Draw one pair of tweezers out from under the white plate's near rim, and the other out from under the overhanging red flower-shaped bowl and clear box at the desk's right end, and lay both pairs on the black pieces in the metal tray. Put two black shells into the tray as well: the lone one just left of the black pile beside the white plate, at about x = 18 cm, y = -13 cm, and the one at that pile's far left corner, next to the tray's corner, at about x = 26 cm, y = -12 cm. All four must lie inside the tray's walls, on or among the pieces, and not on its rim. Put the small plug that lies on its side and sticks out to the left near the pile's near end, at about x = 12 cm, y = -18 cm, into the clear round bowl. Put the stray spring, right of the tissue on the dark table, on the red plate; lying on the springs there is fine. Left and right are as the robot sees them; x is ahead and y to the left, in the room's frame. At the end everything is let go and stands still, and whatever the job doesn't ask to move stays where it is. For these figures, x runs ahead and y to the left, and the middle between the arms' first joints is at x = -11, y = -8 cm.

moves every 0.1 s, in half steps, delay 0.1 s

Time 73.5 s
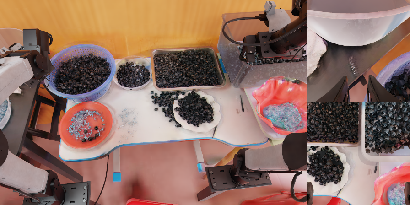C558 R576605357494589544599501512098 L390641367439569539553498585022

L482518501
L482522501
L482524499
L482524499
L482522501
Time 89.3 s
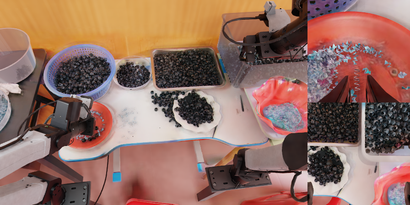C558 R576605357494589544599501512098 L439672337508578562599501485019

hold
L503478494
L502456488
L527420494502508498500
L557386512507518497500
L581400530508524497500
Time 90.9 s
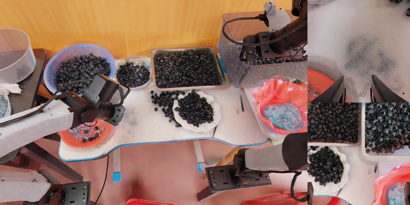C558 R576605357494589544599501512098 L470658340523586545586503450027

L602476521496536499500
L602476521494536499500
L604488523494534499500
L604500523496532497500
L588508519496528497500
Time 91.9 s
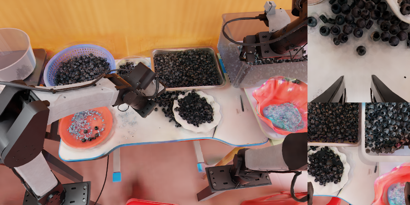C558 R576605357494589544599501512098 L496665347531590529568500426027

L531504510503504494500
L529502510503504494500
L527504510503504494500
L527508508503504496500
L525510508
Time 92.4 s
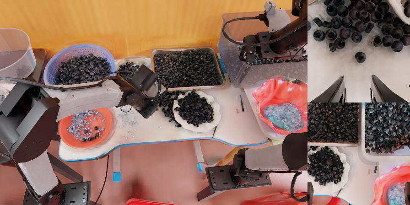C558 R576605357494589544599501512098 L498668348532590530567500426027

L525512506
L523508505
L522502505
L520496503
L520494505
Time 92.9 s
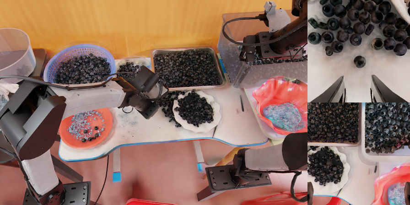C558 R576605357494589544599501512098 L499670349532590529567500426027

L520494503
L520494505
L520494505
L520494505
L520494505
L520494505
L518494505
L514492504
L508494501
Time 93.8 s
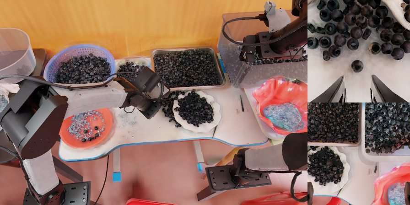C558 R576605357494589544599501512098 L500670349533590530566501425027

L506496501
L504498501
L504498501
L504498501
L504498501
L504498501
L504498501
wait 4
L503502505500500498500
L507506507
L507510509503500496500
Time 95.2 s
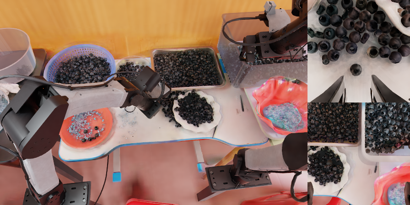C558 R576605357494589544599501512098 L502670350534589530566500425027

L505510509
L501512504
L498520502
L499520504500498500500
L497520504
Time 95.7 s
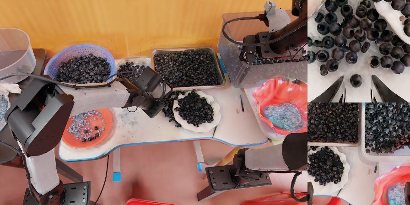C558 R576605357494589544599501512098 L504672352536588531566500425027

L494522499497498504500
L489526492495498505500
L487528492493498507500
L487526492493498507500
L487524492495498505500
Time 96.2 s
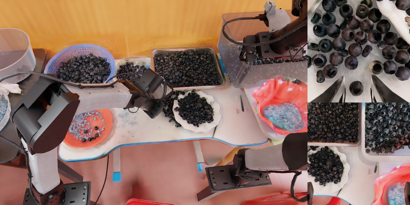C558 R576605357494589544599501512098 L504674352536588531566500425027

L485522490495498505500
L483522490493498507500
L482526487493498509500
L480528485491498509500
L480534483490498511500
L478536483490498511500
L477540481488498512500
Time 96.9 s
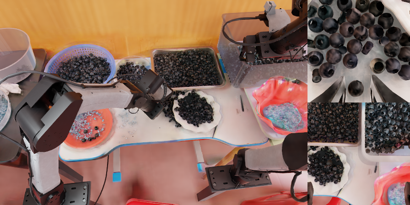C558 R576605357494589544599501512098 L504676352535589530566500425027

L500500500500500500500
hold
hold
L496504497
L496504497
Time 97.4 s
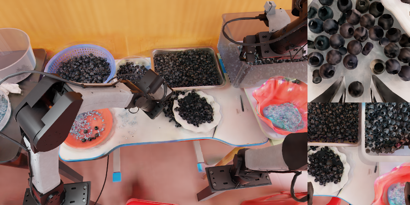C558 R576605357494589544599501512098 L504676352535589530566500425027

L496504497498500502495
L497504495498500502495
L496504497498500502490
L496504497498500502490
L496504497498500502490
L496502497498500502492
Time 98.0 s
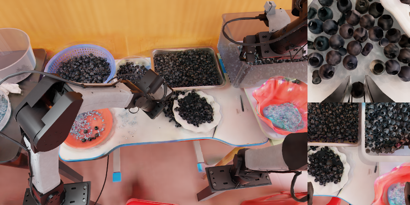C558 R576605357494589544599501512098 L504676352535589530566500425014

L496502497500500502493
L496502497500500502495
L496504497500500502495
L496502497500500502505
L496504497
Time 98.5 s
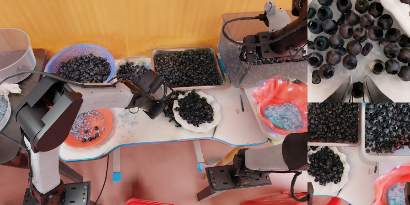C558 R576605357494589544599501512098 L504676352535589530566500424014

L496504497
L496504497
L496504497
L496504497
L496502497
L496502497
L496502499
L496502499
L496502499
L496502499
L496502499
L496502499
L496502499
L496502499
L496502499
L496502499
L496502499
L496502499
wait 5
L498480498
L498458498
L503422505
L512388514505498493500
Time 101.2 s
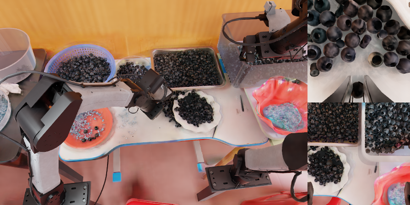C558 R576605357494589544599501512098 L502676350531592526565499424014

L540364548517496482500
L556354575526494475500
L561388585526494475500
L557430585521492479500
L551468580514490484500
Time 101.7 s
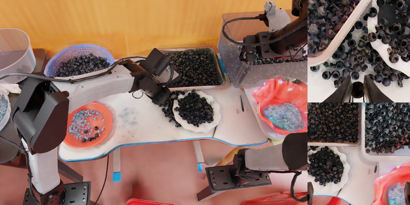C558 R576605357494589544599501512098 L510656358538587533565500424014

L547490579512490486500
L546486585514488484500
L548476590517488482500
L546484591517486482500
L546494591515488482500
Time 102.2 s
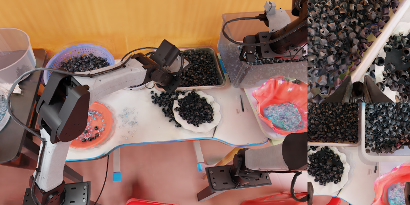C558 R576605357494589544599501512098 L522656372544581540567501426014

L537502580512488486500
L527514568510490489500
L518516555507490491500
L515514549507492491500
L512510544505492493500
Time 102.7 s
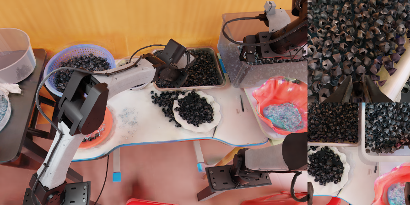C558 R576605357494589544599501512098 L529662382546576545569501428014

L509502540505492493500
L505498535505492493500
L503496533505492493500
L503498533505494493500
L501498533505494493500
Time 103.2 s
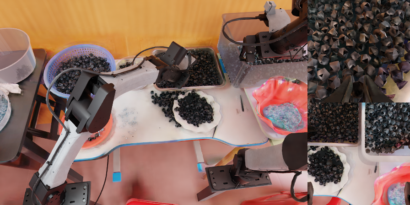C558 R576605357494589544599501512098 L531666385546576546569501428014

L501500533505494495500
L504498531505494495500
L502494527505494493500
L499490524505494495500
L497490522503494494500
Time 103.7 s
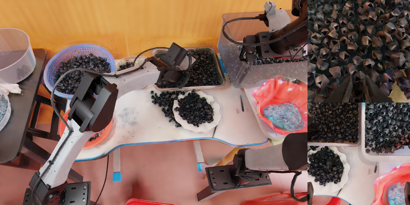C558 R576605357494589544599501512098 L532668387547575547570501428014

L497492520503494494500
L497492520503494494500
L497492520503494494500
L497492520503494494500
L497492520503494494500
L495492518503494496500
L498492514
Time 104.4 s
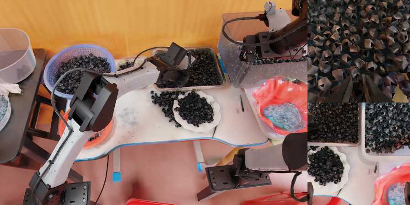C558 R576605357494589544599501512098 L532668388547574548571501429014

L501492508
L501494504
L501494504
L502496502
L502494502
L502496502
L502496502
L502496502
L502496502
L502494502
L502496502
L502496502
L502496502
L502496502
L502496502
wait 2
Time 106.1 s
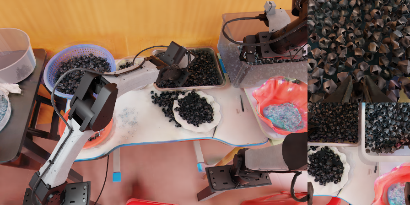C558 R576605357494589544599501512098 L532667389547573549572501430014

hold
hold
hold
L500500500500502500514
L500500500500500500512
L500500500500500500506
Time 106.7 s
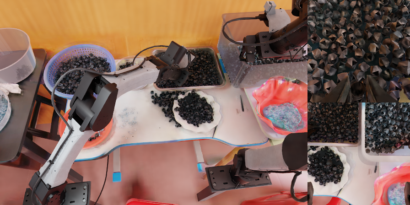C558 R576605357494589544599501512098 L532667389547573549572501430022

hold
hold
hold
L497476495
L491452491
L465424473497506504500
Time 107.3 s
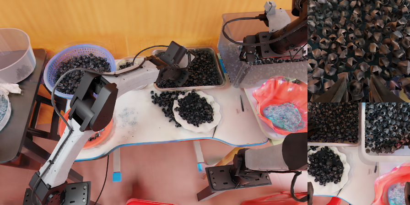C558 R576605357494589544599501512098 L531667389546574549572501430025

L443392460499510506500
L428390455503516508500
L424410455505522509500
L421454444498526514500
L441490449494524513500
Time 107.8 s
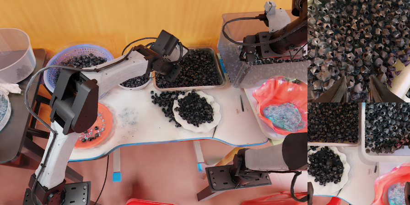C558 R576605357494589544599501512098 L519655384542578546570504428025

L443496447494526515495
L437488443494528515495
L426478435494528515500
L446468452499524508500
L454480455499524506500
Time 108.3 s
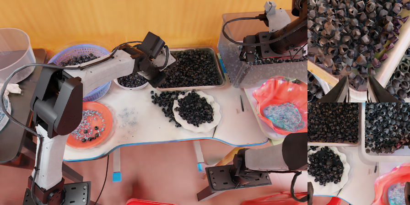C558 R576605357494589544599501512098 L505657376536586536561508421021

L456496453497524508500
L452506451495522509500
L458502456495520507500
L467494461497518504500
L482494467500514500500
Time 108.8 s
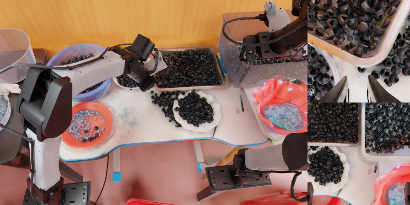C558 R576605357494589544599501512098 L497660372533589531553510416021

L490498472498512498500
L497500477498510498500
L499500480499508496500
L497504479499508496500
L495510477498508498500
